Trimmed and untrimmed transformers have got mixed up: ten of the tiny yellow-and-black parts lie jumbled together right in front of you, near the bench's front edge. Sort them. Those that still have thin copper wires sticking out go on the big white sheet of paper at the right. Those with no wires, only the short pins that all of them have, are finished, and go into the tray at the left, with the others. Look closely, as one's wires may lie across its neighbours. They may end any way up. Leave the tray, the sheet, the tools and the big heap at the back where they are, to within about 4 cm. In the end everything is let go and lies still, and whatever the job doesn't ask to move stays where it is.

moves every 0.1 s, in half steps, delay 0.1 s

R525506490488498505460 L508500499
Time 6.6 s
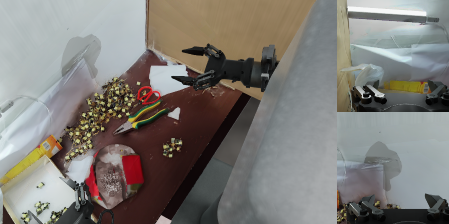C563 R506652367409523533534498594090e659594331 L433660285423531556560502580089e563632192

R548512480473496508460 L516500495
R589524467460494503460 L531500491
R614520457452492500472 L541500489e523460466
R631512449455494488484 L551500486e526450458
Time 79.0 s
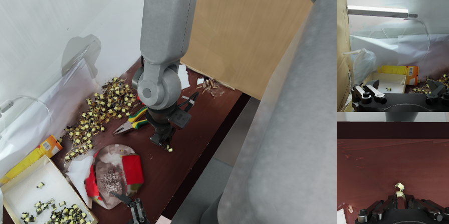C563 R500711331505599491445495417014e509561388 L462660276423531556560502580089e579603176

R502500498500500500495
R502500498500500500494
R502490500
R500480500
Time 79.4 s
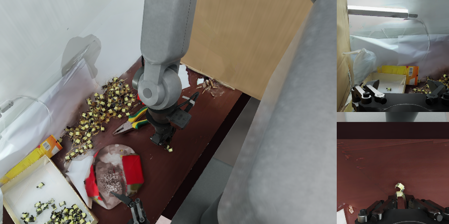C563 R501711331505599491445495417014e509560388 L462660276423531556560502580089e579603176

R492460499
R486444497e521466516
R465442485e513470509
R448448474
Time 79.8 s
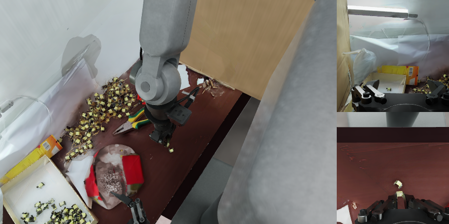C563 R500703330506599491445496417014e511556389 L462660276423531556560502580089e579603176

R433462466
R427476464
R454488476e489510489
R481496490e498510502
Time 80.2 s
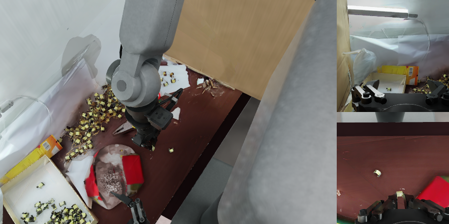C563 R489696324505599491444495417014e509553387 L462660276423531556560502580089e579603176

hold
hold
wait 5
R485482493498514498490
R469466485496526496490
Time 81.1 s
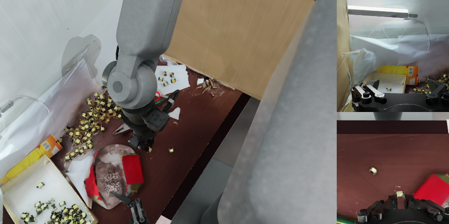C563 R487696323505599490443495418014e509554387 L462660276423531556560502580089e579603176

R436450473492542495490
R419444465490552495490e507512511
R403448458488558495490e501522506
R404456452487560493490
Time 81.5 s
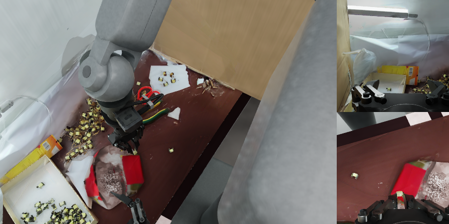C563 R476686317506598484420495440014e510555388 L462660276423531556560502580089e579603176

R398466451485560493490
R398474447482558495490
R400490450480558496490
R400500448478558496490
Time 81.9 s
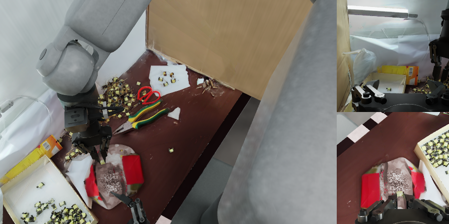C563 R456680308501596471402495481014e508562387 L462660276423531556560502580089e579603176

R406516450476558496490
R408528448476556498490
R422548451474556500490
R430560452474556502490e503588484
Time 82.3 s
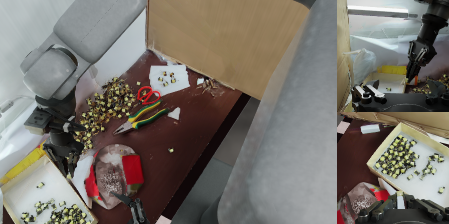C563 R436683298486590458403496524014e507577385 L462660276423531556560502580089e579603176

R453572460474552502490e511584487
R465574467478546504490
R482574472484532501490
R490570477488522501490
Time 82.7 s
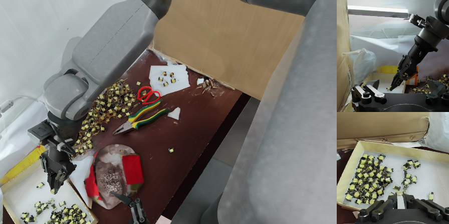C563 R425694292468582452416499554014e510592383 L462660276423531556560502580089e579603176

R490552481494510501490
R497544482e488514473
R495522490500500500515e485498483
R498508496502500500515
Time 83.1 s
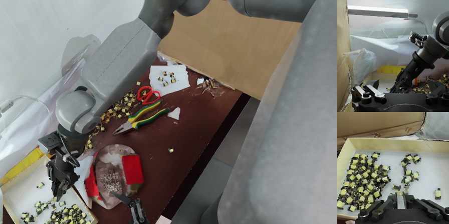C563 R423705289464579451422502562014e511601379 L462660276423531556560502580089e579603176

R496496498502500500513
hold
R498496498
hold
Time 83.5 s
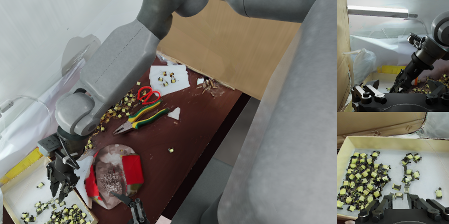C563 R423706288464580452422502562028e510601378 L462660276423531556560502580089e579603176

hold
R506476504
R511450509
R528420526506486495506
R545402538513472489506
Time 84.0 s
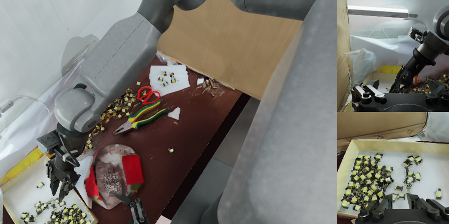C563 R426700289467581452420503560029e510595381 L462660276423531556560502580089e579603176

R564400553523462490500e482354529
R585414561527456490500e483338517
R607442569531454491500
R613462571529454492500
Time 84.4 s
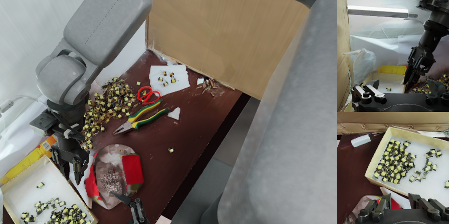C563 R442684298487590458407504536033e508572386 L462660276423531556560502580089e579603176

R625488566525458494500
R623502566522460498500e518410505
R629520563518462499500e520424506
R625528568518464503500
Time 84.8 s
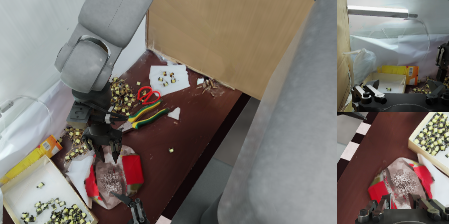C563 R466682311500596471400502507033e511554389 L462660276423531556560502580089e579603176

R627540563512468503495
R625546561510470503495
R618554554508472503500e515492511
R611556545504474502500e507500507
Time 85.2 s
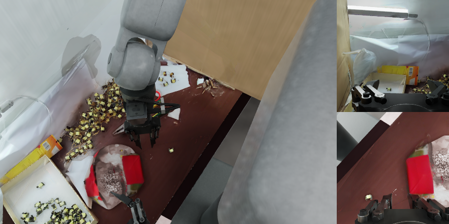C563 R487689322502598480401499486030e515549392 L462660276423531556560502580089e579603176

R579552535504480500500
R556548523502488498500
R528530506500494500500
R516512501
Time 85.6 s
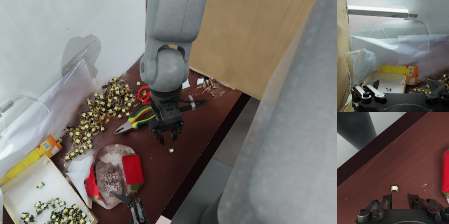C563 R503700329502598483404497471029e515550392 L462660276423531556560502580089e579603176

hold
hold
hold
R502510498
R502518498
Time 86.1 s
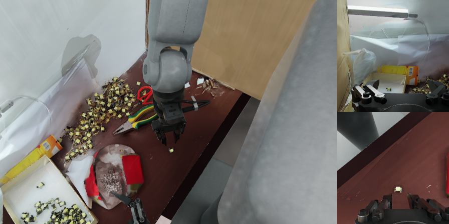C563 R504701329503598483404497471029e515552392 L462660276423531556560502580089e579603176

R502530496
R502538494
R504538494
R504534496
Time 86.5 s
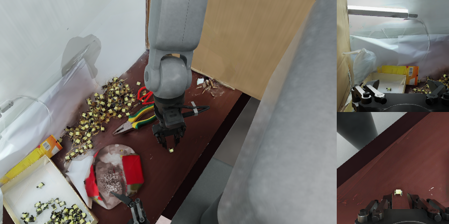C563 R504706328502598482404497471029e513556392 L462660276423531556560502580089e579603176

R502524498
R502516498
R500508500500500500479
R500502500500500500479
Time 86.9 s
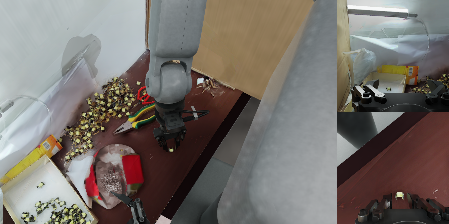C563 R505710327503598482404497471026e512560391 L462660276423531556560502580089e579603176

R498500500502500500486
hold
hold
hold
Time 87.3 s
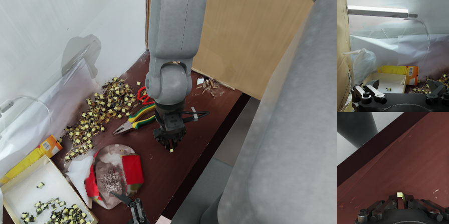C563 R504711328503599483404498471013e511560390 L462660276423531556560502580089e579603176

R500490500
R500480500
R494460500
R488444497
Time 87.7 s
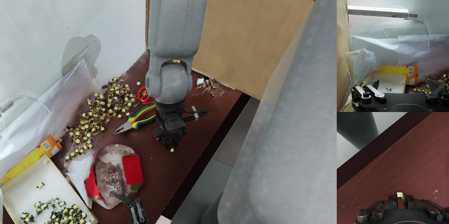C563 R505708327503599483404498471013e512558391 L462660276423531556560502580089e579603176

R465442487
R448448478
R432464470
R426476468
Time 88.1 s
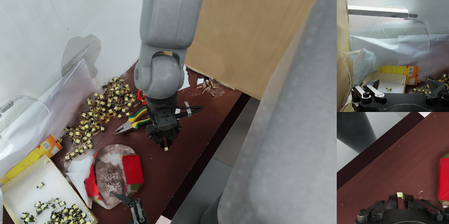C563 R499698324504598483404499471013e512551390 L462660276423531556560502580089e579603176

R452488478
R479494492e500504500
Re505506508
hold
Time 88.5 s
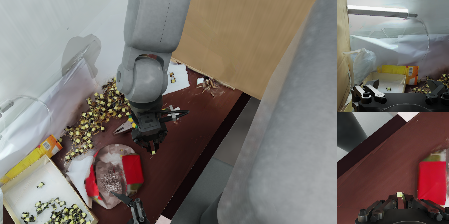C563 R491696321503599483404498471013e510550387 L462660276423531556560502580089e579603176

hold
hold
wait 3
R485482489492508497490
R470462479487518493490
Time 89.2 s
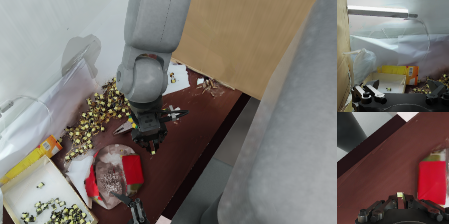C563 R491696321503599483404498471013e510551387 L462660276423531556560502580089e579603176

R433450464478530494490
R410448450472536494490
R395460439470542496490
R389472433470546498490
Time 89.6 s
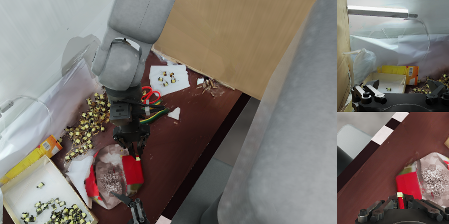C563 R478686312503594466400501493012e513553391 L462660276423531556560502580089e579603176

R389488431470546502490
R387498432469548506504
R391514437473550508490
R393524439475550510500
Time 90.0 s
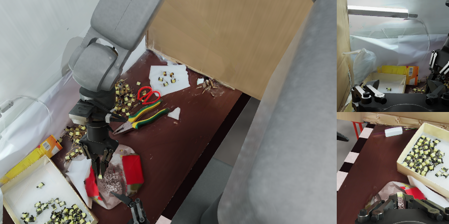C563 R455684298486585449404500527013e513566392 L462660276423531556560502580089e579603176

R401542440477548510490
R405554440481548512490
R424566448485544513490
R442570451487540513490
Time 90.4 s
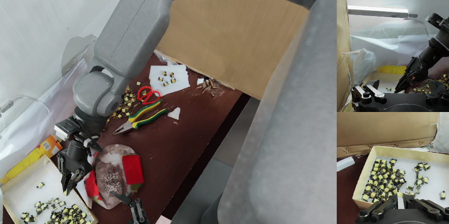C563 R432691288458574448420497560013e512585388 L462660276423531556560502580089e579603176

R463570463491526507490
R479566466494514503490
R482548478498506502490
R492538481
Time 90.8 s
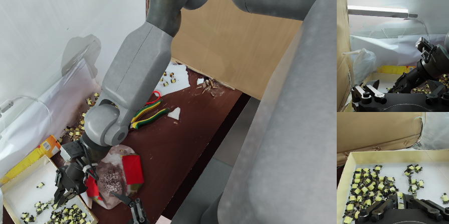C563 R424704283446569452432496573013e511600381 L462660276423531556560502580089e579603176

R495516488500500500515e505524488
R500506494500500500515e508518497
R504504496498500498513
R504502496
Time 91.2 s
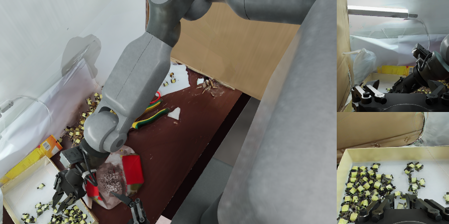C563 R423707281445569453432496573024e511604378 L462660276423531556560502580089e579603176

R504500494
R504500494
R504500494
R510478501
R514456505
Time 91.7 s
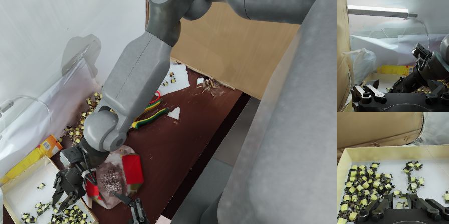C563 R424707281446569452432497573026e512603379 L462660276423531556560502580089e579603176

R513420517
R514400527
R507408531
R504426526
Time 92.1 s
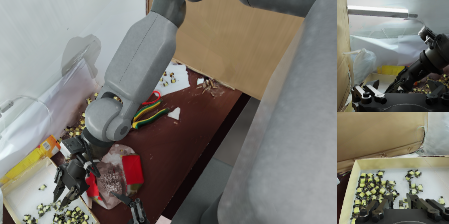C563 R428693283447569451431498572026e514597386 L462660276423531556560502580089e579603176

R501460518
R495484512
R493498507
R494498505
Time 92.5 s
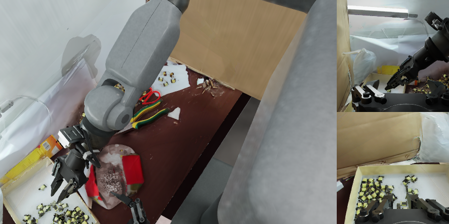C563 R429686285446569451431498573026e515593390 L462660276423531556560502580089e579603176

R493498507
R493498507
R496498506
R496500504
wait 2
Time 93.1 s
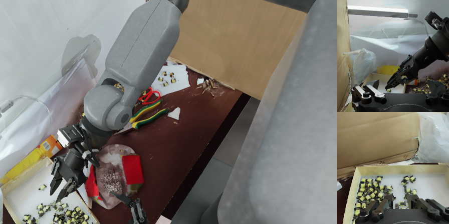C563 R429686285446569452432497573026e515592390 L462660276423531556560502580089e579603176

hold
hold
hold
hold
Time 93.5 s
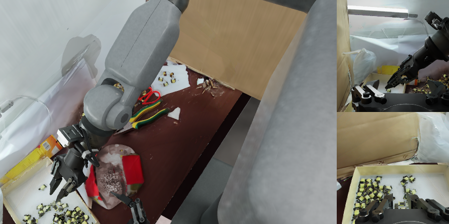C563 R429686286446569452432497573026e515592390 L462660276423531556560502580089e579603176

hold
hold
hold
hold
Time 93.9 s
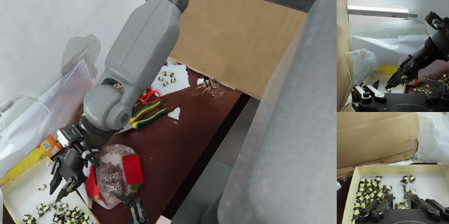C563 R428686286446569452432497573026e515592390 L462660276423531556560502580089e579603176

hold
hold
hold
hold
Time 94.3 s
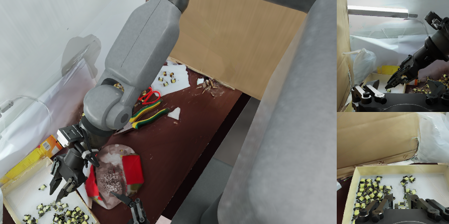C563 R428686285446569452432497573026e515592390 L462660276423531556560502580089e579603176

done
